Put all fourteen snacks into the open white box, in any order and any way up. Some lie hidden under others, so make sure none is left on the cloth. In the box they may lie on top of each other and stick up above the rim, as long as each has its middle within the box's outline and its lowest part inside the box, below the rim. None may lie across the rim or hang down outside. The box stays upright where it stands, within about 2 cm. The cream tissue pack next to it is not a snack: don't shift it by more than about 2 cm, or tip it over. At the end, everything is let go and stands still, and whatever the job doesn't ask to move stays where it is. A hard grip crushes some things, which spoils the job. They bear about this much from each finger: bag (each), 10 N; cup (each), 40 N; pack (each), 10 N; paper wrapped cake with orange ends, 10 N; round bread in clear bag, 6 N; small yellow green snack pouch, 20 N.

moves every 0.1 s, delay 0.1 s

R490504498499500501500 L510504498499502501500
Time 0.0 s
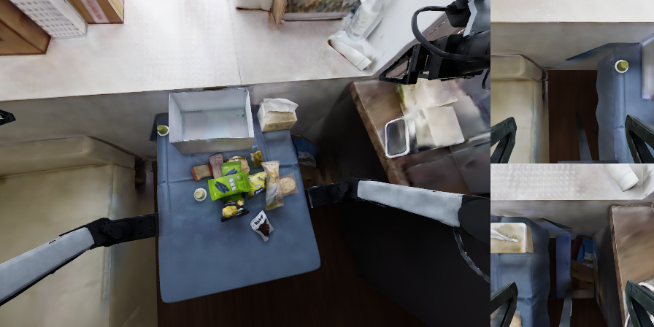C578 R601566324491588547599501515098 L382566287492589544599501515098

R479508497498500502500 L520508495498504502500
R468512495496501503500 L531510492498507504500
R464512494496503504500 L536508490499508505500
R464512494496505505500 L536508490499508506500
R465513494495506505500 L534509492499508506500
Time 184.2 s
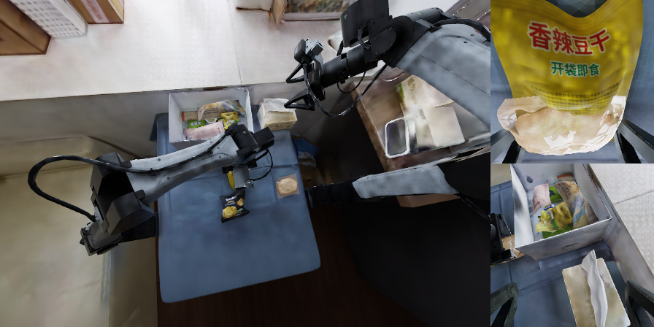C578 R540592328428569504515511598097 L504641280496600499402496479079

L498500499500500500494
L499500499500500500491
L498500499499500501495
hold
hold
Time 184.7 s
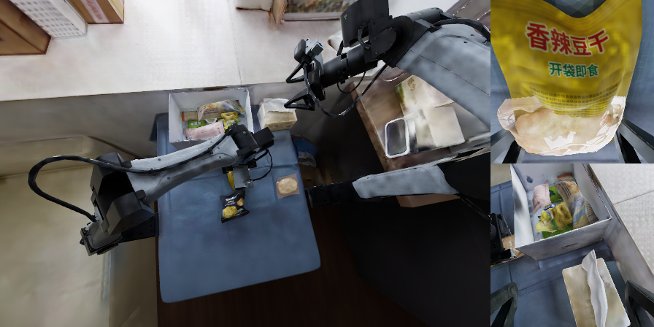C578 R540592328428569504515511598097 L504641280495600499402495479078

hold
L500492500
L500485500
L500470501501500499500
L504457504503500496500
L507440506506501492500
L508425508508501488500
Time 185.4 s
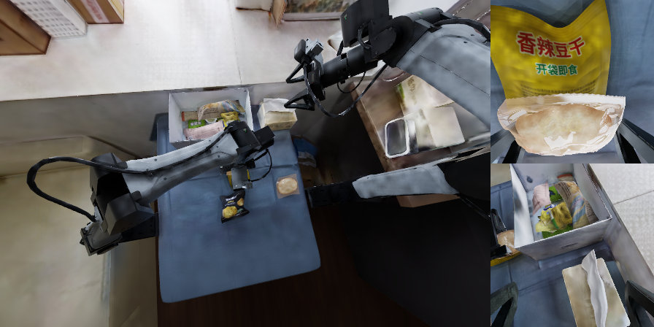C578 R540592328428569504515511598097 L501636279491600496403491479078

L508421509509500487500
L507426508508500488500
L505451507506500492500
L504473506505500495500
L502485504503500497500
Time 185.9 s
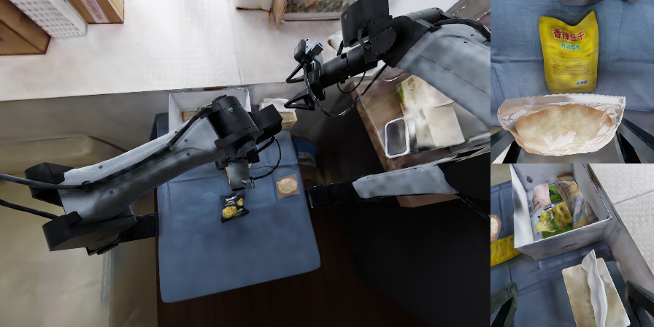C578 R540592328428569504516511598097 L503614280501600502402502479078

L501486504503501497500
L501486504503501497500
L502486504503500497500
L502487504503500497500
L500489503503500498500
L499493503
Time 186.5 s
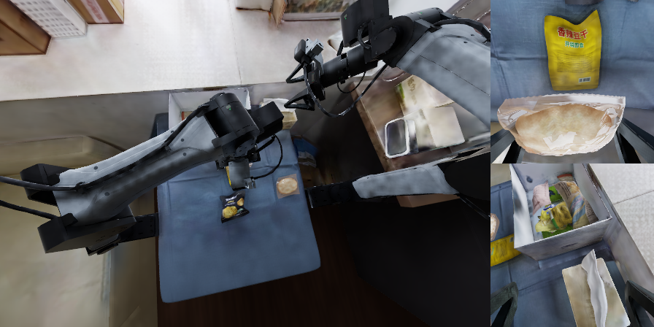C578 R540592328428569504516511598097 L504612280503600503402504479078

L499496502
hold
hold
hold
hold
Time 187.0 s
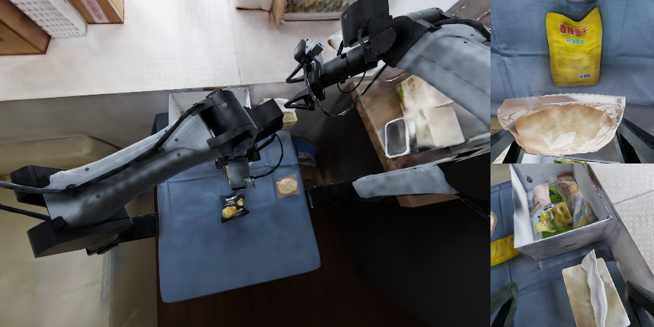C578 R540592328428569504516511598097 L504611281504600505402505479078

hold
L497494504500497498500
L493486507501494497500
L483482516501487496500
L475482522500482496500
L478490518499484498500
L476499517497481501500
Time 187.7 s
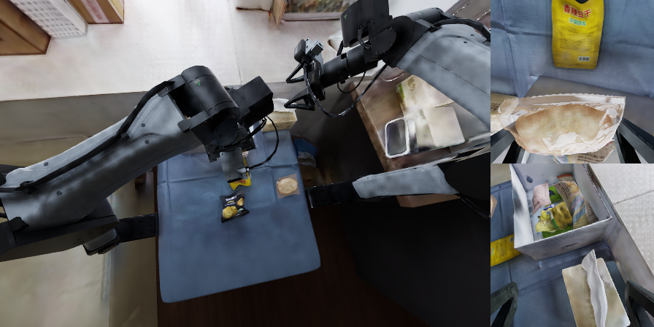C578 R540592328428569504516511598097 L499603287509599509406511469077

L474505517495478502500
L471506520495475502500
L469504524495473501500
L470504522495472500500
L473503521496472499500
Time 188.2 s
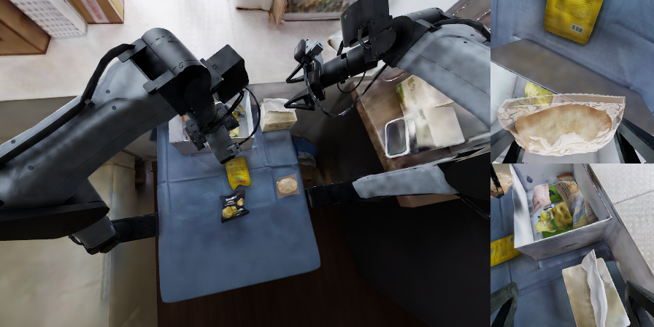C578 R540592328428569504516511598097 L487602297506599508418509444077

L475503521497472498500
L475502520497472498500
L475503519497472497500
L475504520497472497500
L475507519497472497500
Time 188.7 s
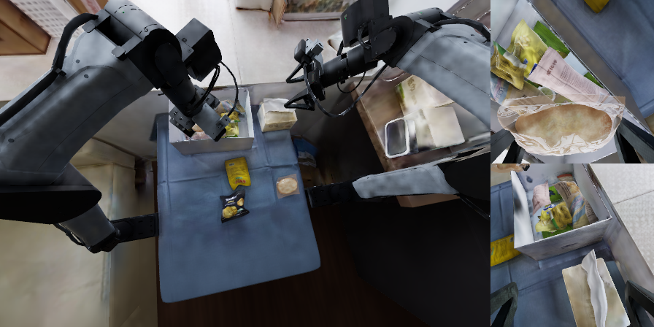C578 R540592328428569504516511598097 L476601308505599509442510419077

L476510520496472497500
R494503492498503498500 L476513520496472496500
R489506483496505496500 L476516522496472496500
R483509473493510492500 L478524521496473496500
R478511466490513490500 L479530519495474496500
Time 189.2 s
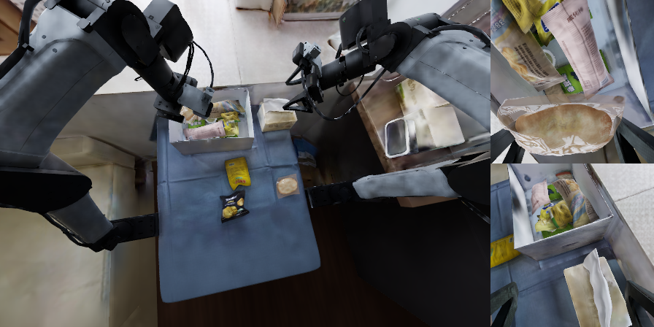C578 R538593326429571505518511598097 L464602318505599511474512404077

R484510475491513492500 L486529511494481497500
R485513476490517490500 L488535508494481497500
R484515474490520488500 L491544508495480497500
R480516469489523487500 L492551502494482497500
R482514471490526487500 L494549498494485498500
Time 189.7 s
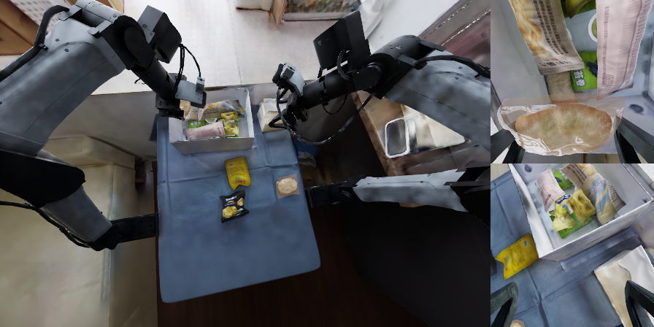C578 R529597312439579506533518593097 L457612326506599513499513401077

R484514475491528487500 L498541494494490498500
R485514476492529487500 L500533494495493499500
R486515476493529487500 L500524494496495499500
R484515478494530487500 L500518494496497499500
R482515480495530487500 L500514494496498499500
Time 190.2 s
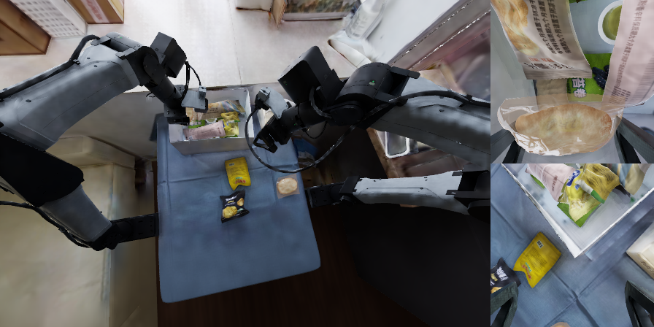C578 R521601297455589510559521578097 L456622326506599512508511401077

R479512481497530488500 L500513495497498499500
R477510481499531490500 L500513495497498499519
R476510480501531491500 L500512495497498499519
R475513479502531491500 L501508496497498499510
R475515477503530491500 L501505498
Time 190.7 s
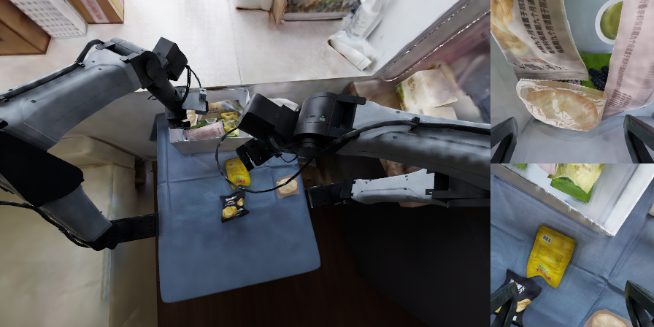C578 R514607285476596515582512555097 L456624325506599510509510401096

R481511487504523495500 L500505499
R481513487504522496500 L500495499
R480515484505522495500 L500486499
R482514487505517496500 L501485501
R486517490504514497500 L502471505503497496500
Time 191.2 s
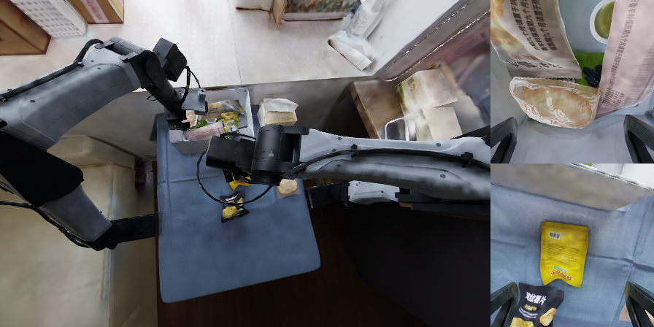C578 R507614275490597520595503532097 L455624324506600508510507401096

R490516496504512498500 L501463504503494494500
R490513499505509498500 L501463503504494494500
R493510498504506498500 L500458503506492492500
R493504500504503499500 L499458500506492491500
R493501502504502500500 L497462498504491491500
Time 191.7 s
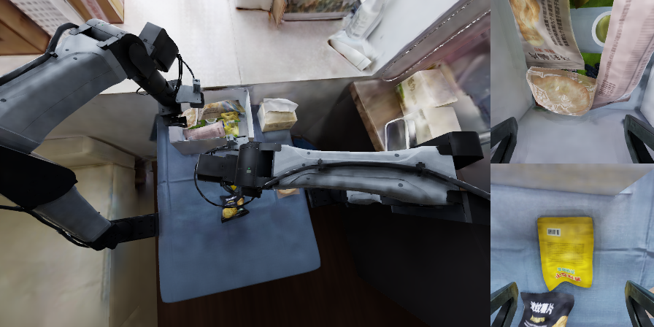C578 R506619273495597522598500521097 L455615324511599510518508402096

R493501501504501499500 L497470496503493493500
R494501501503500499500 L496480493501495494500
R494502501503500499500 L495487490500496496500
R496503501503500499500 L494489490499497497500
R498502501 L496488493500497497500
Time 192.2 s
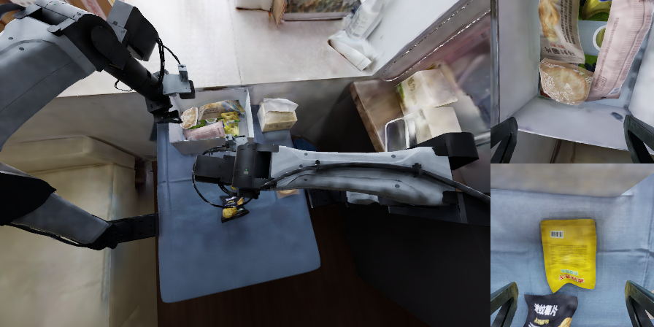C578 R504619273495597524598500520097 L453607323518598513527508404096

L496487494501498497500
L495488493501498497500
L496488494501498497500
L498490496
L500493498
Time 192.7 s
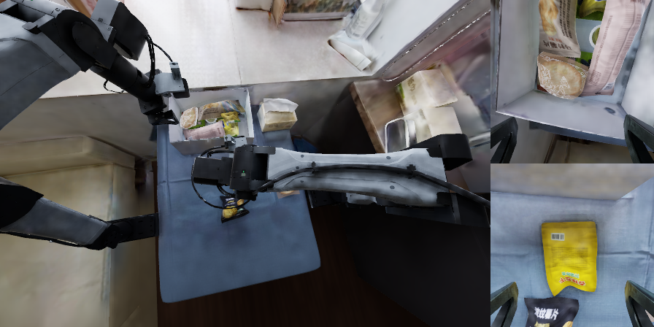C578 R504619274495597526598499519097 L451604320520597513531507405096

L500495499
L500495500
L500494500
L500494500
L500494500
L500495500
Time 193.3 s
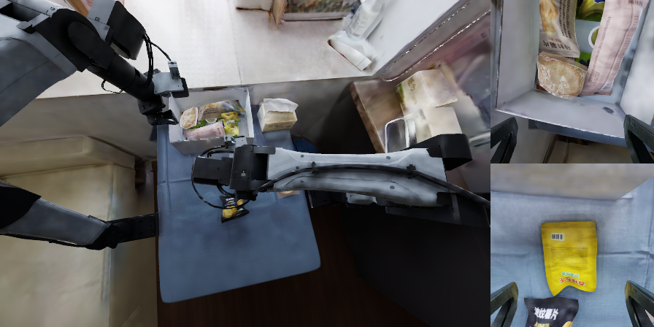C578 R504619274496597526598499519097 L450604320521597514531507405096

L500497500
hold
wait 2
R499515500502499500500 L494496494501501497500
R498529500504498501500 L488493488502502494500
R502543500506498500500 L481489481504503490500
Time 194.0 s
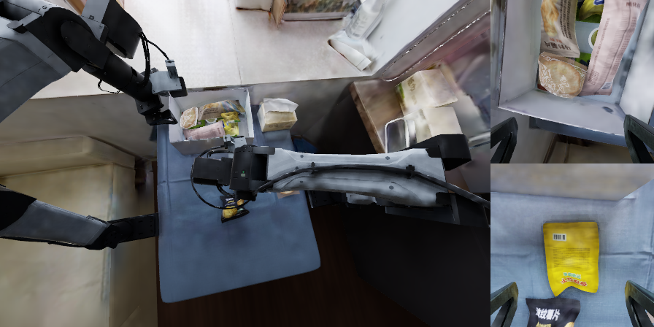C578 R502620273493596526598502520097 L449603319523596515532507406096

R508551500507498497500 L479487478505506486500
R510540502506498496500 L486491481504506488500
R510534506504499496500 L487492479504508486500
R507531509503500498500 L486494476505509483500
R507529509502500498500 L481492473505509482500
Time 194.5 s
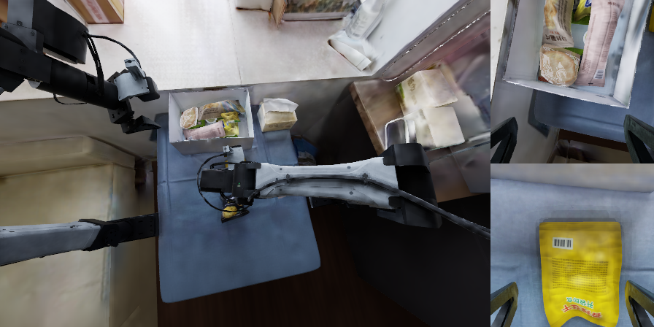C578 R501635273490594531597503522097 L440597312538590523533510406096

R511528509501499496500 L483487473507510481500
R511518507501499496500 L489488476506510484500
R510511506501499497500 L492491480505510487500
R509508506501500497500 L499497487503508491500
R509508506501500497500 L503502491500507495500
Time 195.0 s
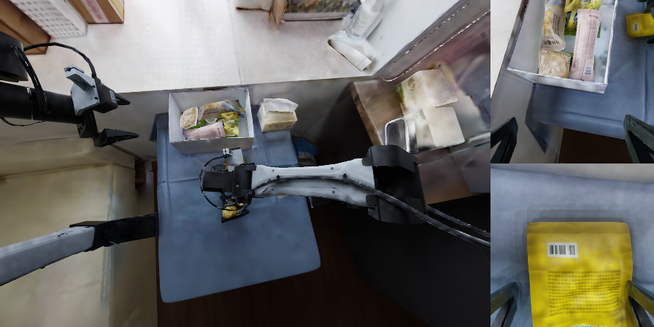C578 R501641273491594532597502523097 L431591303556578528530512405096

R509507506 L505504494499505497500
R509507506 L503505496498504498500
R507506505 L502506496498503499500
R504504503 L502506497498502499500
R502502502500500500495 L502506498
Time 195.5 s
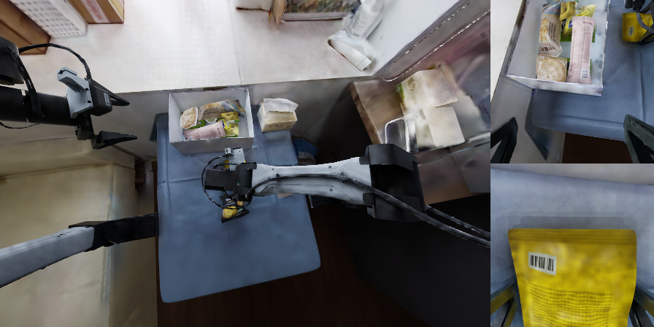C578 R502642275493594532597500523097 L431591302559576527527513405096

R501501501500500500495 L501505498
R501501500500500500495 L501504499
R501501499499500500495 L500503500
R501501499499500500495 L500502500
R501501498499500500495 L500502501
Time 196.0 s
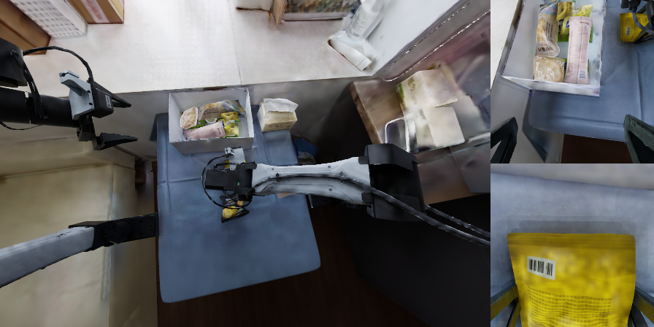C578 R502642275492594534597500523089 L431591301560576526526512404096

R501501498499500499495
R501501498498500499495
R501501498498500500495
R500501498498500500495
R501501498499500500495
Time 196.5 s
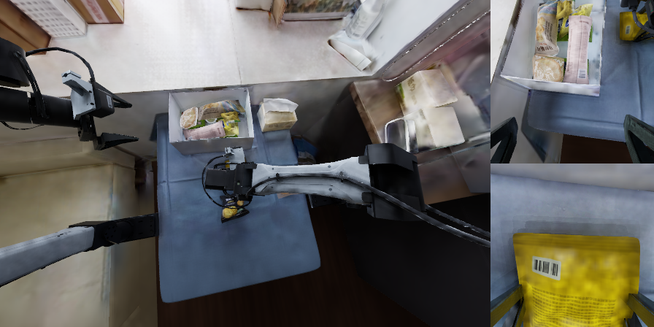C578 R502642276492594534597500523080 L431592302560576525526511404096

R501501498499500500495
R501501497499500500495
R501501498499500500495
R501500498499500500495
R501500498499500500495
